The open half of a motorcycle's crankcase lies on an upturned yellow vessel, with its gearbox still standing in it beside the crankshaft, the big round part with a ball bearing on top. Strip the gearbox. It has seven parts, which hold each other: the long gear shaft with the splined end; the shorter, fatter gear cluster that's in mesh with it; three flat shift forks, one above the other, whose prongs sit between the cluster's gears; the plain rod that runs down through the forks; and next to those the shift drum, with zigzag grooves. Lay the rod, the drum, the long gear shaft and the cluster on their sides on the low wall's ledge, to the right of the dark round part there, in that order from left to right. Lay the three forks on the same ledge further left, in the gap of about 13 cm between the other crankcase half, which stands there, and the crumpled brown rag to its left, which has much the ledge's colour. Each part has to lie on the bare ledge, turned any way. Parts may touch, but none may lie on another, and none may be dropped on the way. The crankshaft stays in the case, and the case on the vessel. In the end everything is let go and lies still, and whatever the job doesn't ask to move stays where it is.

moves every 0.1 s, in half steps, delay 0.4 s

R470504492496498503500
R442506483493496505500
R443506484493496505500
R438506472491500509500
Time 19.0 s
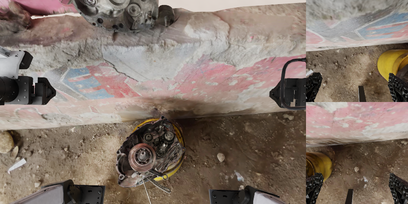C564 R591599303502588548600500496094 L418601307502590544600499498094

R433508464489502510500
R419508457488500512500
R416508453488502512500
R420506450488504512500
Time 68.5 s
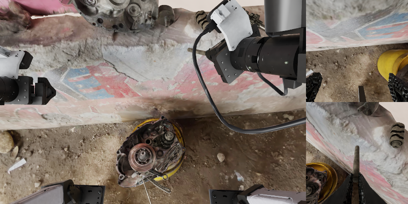C564 R534578321466567566578480560010 L418601307502590544600499498094

R490408586557526547490
R492418578553522543490
R489438574548520539490
R488460567540516532490
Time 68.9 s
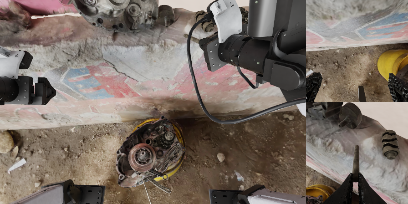C564 R532581335465554577587489547010 L418601307502590544600499498094

R490474553534512525490
R493468537532508522490
R497474525525506517490
R499472517520504514491
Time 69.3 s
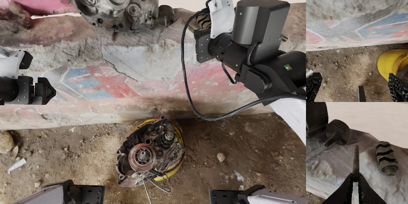C564 R530584345468540586593495537010 L418601307502590544600499498094

R500478513517504510491
R499484511515502510491
R501488512514502509491
R500490509510502507491
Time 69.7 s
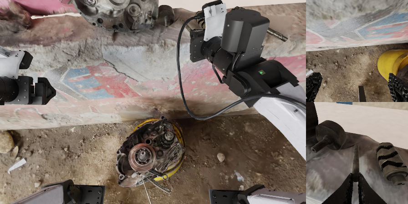C564 R529587350469532589594498534010 L418601307502590544600499498094

R501494507508502506491
R503500508506502505491
R503504508506502505491
R503506508505502504491
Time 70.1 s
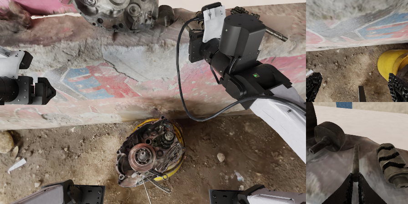C564 R529588352468528591594498533010 L418601307502590544600499498094

R504506506
R504504506
R505504504
R505504504
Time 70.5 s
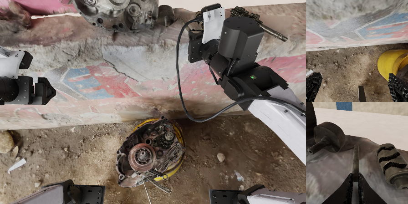C564 R528588352468526591594498533010 L418601307502590544600499498094

R505504504
R505504504
R505504504
R503502504
R503502504
R503502504
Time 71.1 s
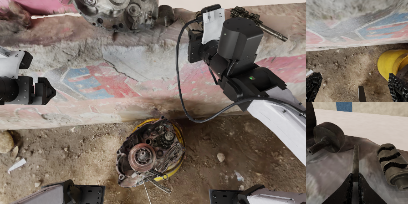C564 R528589352468525591594498533010 L418601307502590544600499498094

R503502504
R503502504
hold
hold
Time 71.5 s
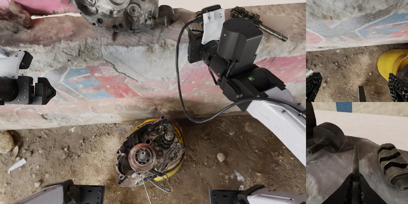C564 R528589353468524592594499533010 L418601307502590544600499498094

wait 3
R500502500500500500523
R500502500500500500523
R501500498500500500518
hold
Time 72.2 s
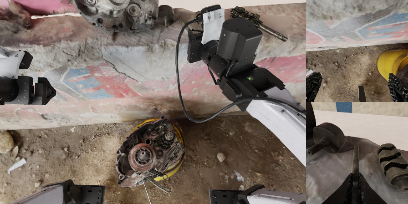C564 R528589353468524592594499533010 L418601307502590544600499498094

hold
hold
R505476476497500501500
R513452455496500500500
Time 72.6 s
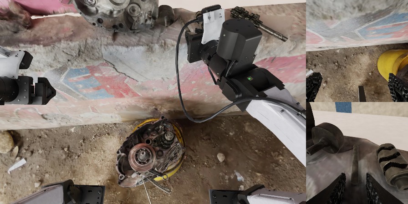C564 R528589353469524592595500532031 L418601307502590544600499498094

R513444426481500498500
R515436403469500496500
R510434414476502500500
R505444407475502501500
R503460402469504501500
R497472394462506500500
R495478391462506500500
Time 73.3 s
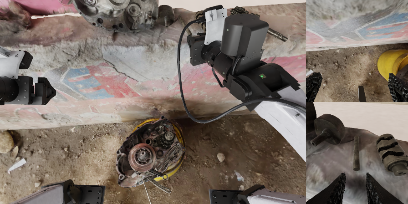C564 R529588347470537588595501532031 L418601307502590544600499498094

R501484419473506500500
R503504424470508499532
R500510425468508498532
R494496439476506500516
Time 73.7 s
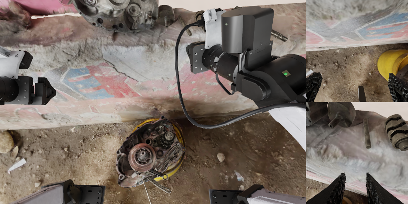C564 R527588334471554579595506531031 L418601307502590544600499498094

R491504436474506499500
R493514432470508497500
R495508442477506498500
R494512439474506499500
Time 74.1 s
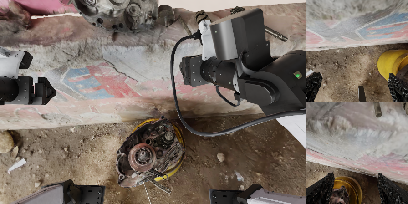C564 R526593323474570567596509528063 L418601307502590544600499498094

R494516435471506500500
R488508441477504502500
R484516437472504502500
R481522433470504503500
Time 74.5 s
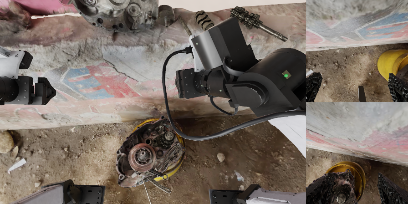C564 R524600314478581554596510524063 L418601307502590544600499498094

R479522437471502504500
R477530436470502503500
R478542434467502504500
R478550434466502501500
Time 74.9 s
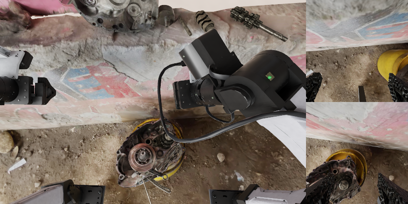C564 R523607306483589541598510519063 L418601307502590544600499498094

R476560435465502503500
R474556443467502504500
R475550450471502506500
R473536463479502508500
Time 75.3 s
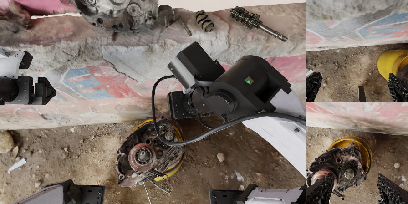C564 R520614298484595527598512516063 L418601307502590544600499498094

R472526471484500510500
R473516478489500510500
R475512483490500511500
R478510485493498510500
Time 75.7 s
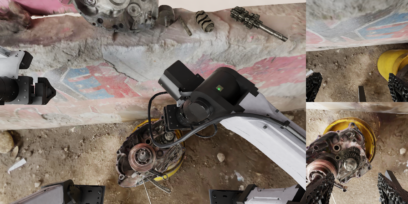C564 R518625290487599511599512512063 L418601307502590544600499498094

R480508486494498508500
R479506488494498508500
R479504488496498509500
R480506486494498508500
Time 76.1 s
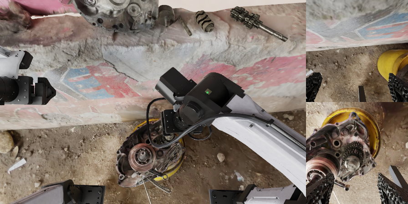C564 R516630288486599504599514509063 L418601307502590544600499498094

R482502487497498507500
R483494490498498508500
R486490491499496506500
R486488491499496506500
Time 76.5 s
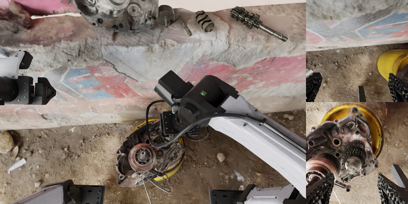C564 R516633287485599501599515508063 L418601307502590544600499498094

R488488492499496506500
R488488492499496506500
R488488492499496506500
R488488492500496504500
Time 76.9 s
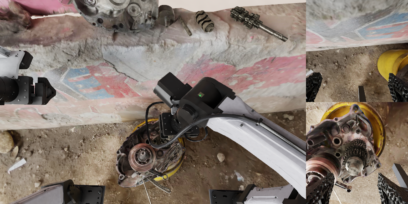C564 R515634286484599499598516508063 L418601307502590544600499498094

R488488492500496504500
R489488495
R491488496
R490488497
R490488497502498505500
R490488497502498505500
R490488497
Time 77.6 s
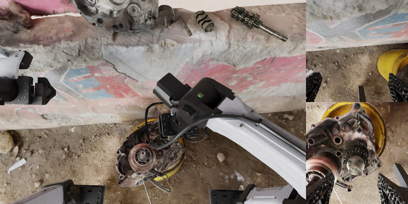C564 R514634286484599499598516508063 L418601307502590544600499498094

R491488496
R493488497
R493488497
R491488496
R493488497
R493488497
R493488497
R491488496
R491488496
R493488497
R494488499
R494488499
R491510500497498501500
R489528504494498495500
R489530504494498495500
R490536502492498494500
R492530498494498495500
R493530497494498495500
R494530495492498494500
R495520496495498497500
R495514496495500497500
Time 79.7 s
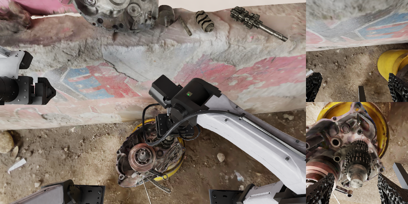C564 R513640287487599495599514508063 L418601307502590544600499498094

R496512494
R496516494495500497500
R496518494495500496500
R496518494494498495500
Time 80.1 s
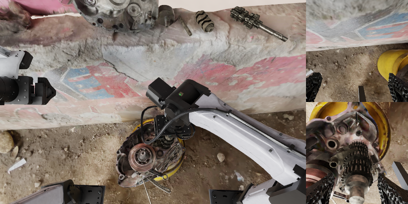C564 R512644287490599492599511508063 L418601307502590544600499498094

R496512494
R498506495
R498500495
R498496495
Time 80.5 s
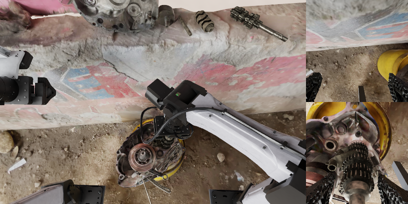C564 R512646287491599490599509508063 L418601307502590544600499498094

R498496495
R498496495
R498496495
R498496495
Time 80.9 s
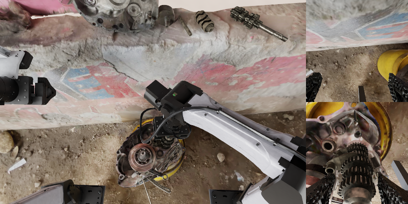C564 R512648287493599489599508508063 L418601307502590544600499498094

R498496495
R500496496
R500498496
R501498498
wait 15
R500498500502500501460
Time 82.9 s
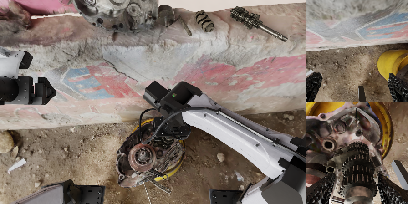C564 R512648286493599489599508508063 L418601307502590544600499498094

R499498502502502501460
R497498501501502503460
R495498502501500503460
R495498502501500503460
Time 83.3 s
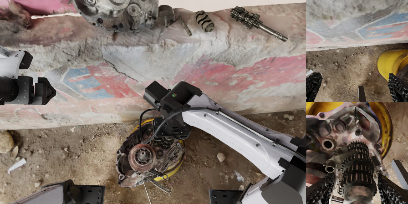C564 R512648286493599488599508508054 L418601307502590544600499498094

R495498502501500503460
R496486503 L516504499504510497460
R496474505502500505490 L534508499507520495460
R496462505 L555512495513532491470
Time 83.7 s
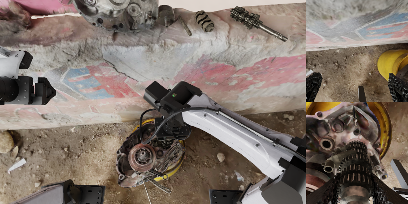C564 R512648286494599488599507508043 L418601307502590544600499498094

R496452505502500505490 L572508497520544490489
R497438505504500506490 L582502499526550488494
R497428505505500509490 L585500503528552487500
R499408506506500510490 L586502506527554486500
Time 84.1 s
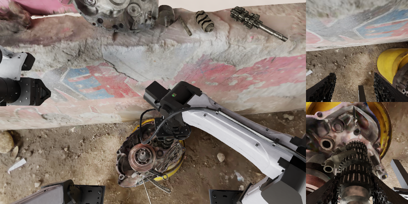C564 R512648286494599488599507508043 L419603307504590543600498495052

R502394505508500511490 L587502504527554484500
R504382506510500516490 L587500504527554484500
R505378507513500519490 L588500502530554483500
R501388525517500524490 L590496503530554483500
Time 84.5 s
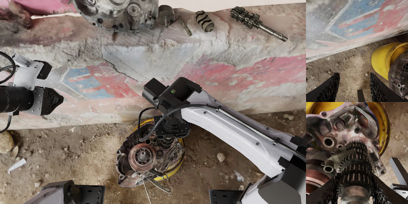C564 R512644286495599487599506508043 L430606305518586547596494474045

R493392543521500530490 L590496501530554483500
R481402564525500536490 L590494501530554483500
R470412577526500539490 L589496498530554483500
R463426578524498538490 L588496498531554482500
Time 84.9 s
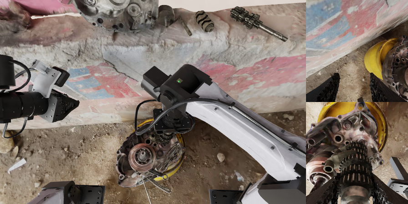C564 R511632287492599490599509508043 L441610304535580548587491451045

R459432576522498537490 L588494498531554482500
R464440552520496532490 L588494496531554482500
R471442533517496528490 L588492496531554482500
R473442518518496527490 L588496493529554481500
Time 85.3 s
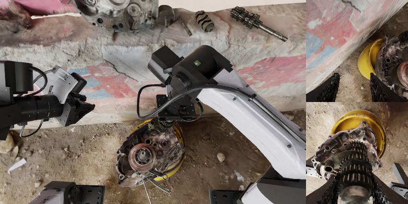C564 R510623296483598497598518507043 L453613304551574544572491431045

R473442518518496527490 L587500495527554480500
R475442519518496527490 L586504497525554481500
R475442519518496527490 L581506497522552482500
R475442519518496527490 L563500497519542484500
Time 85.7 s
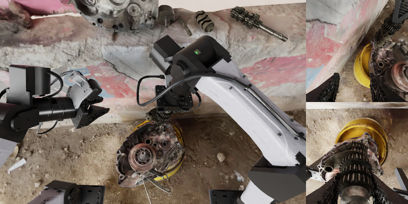C564 R509623301479598499598521507043 L464614303566565538553495415045

R475442519518496527490 L554500495518536486500
R475442519518498527490 L548500492516532485500
R475442519518498527490 L546502491513530486500
R475442519517498526490 L542504491510528489500
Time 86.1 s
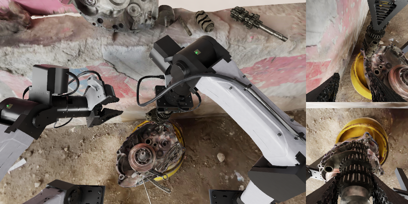C564 R509622301479598498597521508043 L475616303577558527532501405045

R477442520517498526490 L530502492507522490500
R475442519519498525490 L528502491507520490500
R477442520519498525490 L528500491507520490500
R477442520519498525490 L531502491506520492500
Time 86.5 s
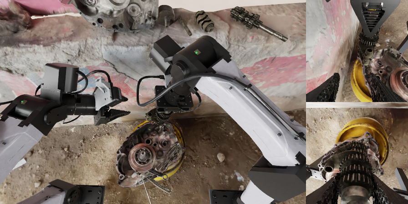C564 R509622301479598498597521508043 L481617303582554521521506402045

R477442520519498525490 L531506491504520491500
R477442520519498525490 L527504491504518491500
R477442520519498525490 L520500490503516493500
R477446520517498524490 L516500490501512494500
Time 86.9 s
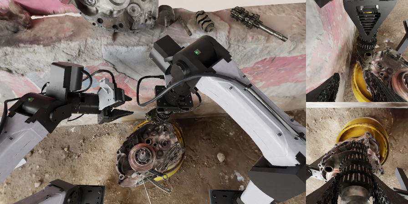C564 R509622301479598498597521508043 L484617303584552517515509401045

R481452517516498521490 L514500489501510494500
R487460514514500518490 L513498491501510494500
R491468509512500512490 L513498491501510494500
R492468507512500512490 L513500491498510495500
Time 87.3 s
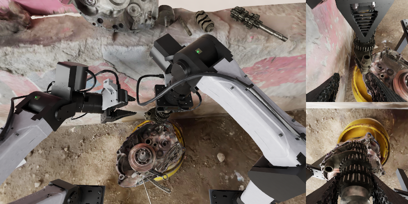C564 R508621302476597499597524509043 L486618304585550514510511401045

R492468507512500512490 L511500490498510495500
R492468507512500512490 L511500490498510495500
R492468507512500512490 L511498490499508493500
R492468507512500512490 L511496490499508493500
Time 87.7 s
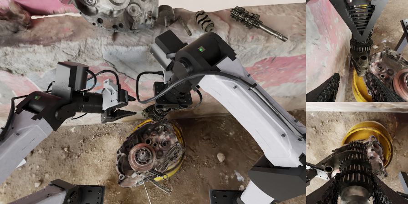C564 R507619303473596500596526509043 L486618304585550514510511401045

R495468506510500511490 L511498490498508495500
R496472505509500509490 L511498490498508495500
R498478504505500507490 L511498490498508495500
R498486504505500504490 L511498490498508495500
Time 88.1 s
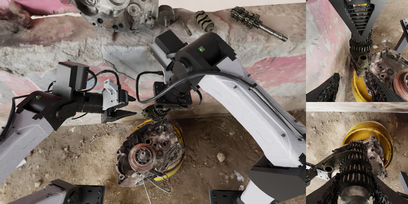C564 R506619303473596501596527509043 L486618304585550514509511401045

R496488503505500504490 L511498490498508495500
R496488503 L511498490498508495500
R496488503 L511498492498508495500
R496488503 L507500495499506497500
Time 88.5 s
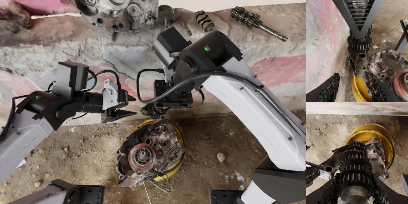C564 R506617303470595503595529510043 L486618304585550514509511401045

R496488503 L504500497
R496488503
R496488503
R496490503
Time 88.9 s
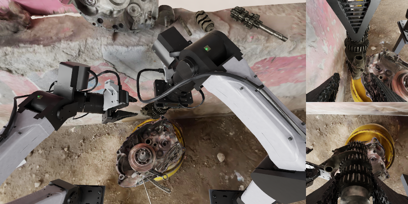C564 R506617303470595503595530510043 L487618303587549511507510401045

R497494501
R499496502
R498498504
R497498501
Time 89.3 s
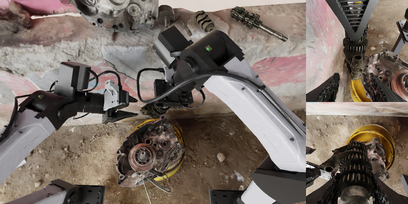C564 R506616303469595504595530510043 L487618302587549510506510401045

R496500503
hold
R499500502 L513496500502498501500
L525494499505496504500
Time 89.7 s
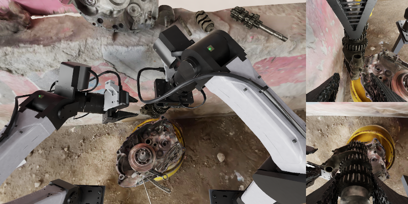C564 R506616303469595505595531510043 L487618302587548510506510401045

R500500500 L530492501506494505500
L522494510506490505500
L513496519506486505500
L509496522508486506500
R499506502 L512498521508486506500
R499506502 L512500521507486508500
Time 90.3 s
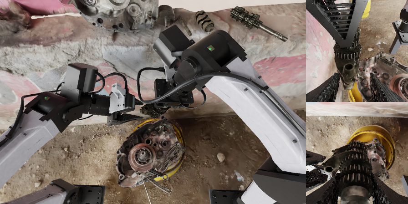C564 R506615303469595505595531510043 L492618300587549507502511401045

R500506500 L511500523508486506500
R500506500 L504500524506486505500
R500508500 L500498524505486504500
R501508498 L496500522503488504500
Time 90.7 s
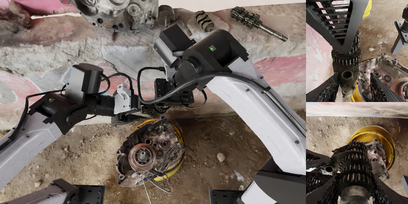C564 R506615303468595506594531511043 L495618300586550509502513401045

R501508498 L497498521503488504500
R501508498 L498498519504490502500
R501508498 L498496519504490502500
R501508498 L498496519504490502500
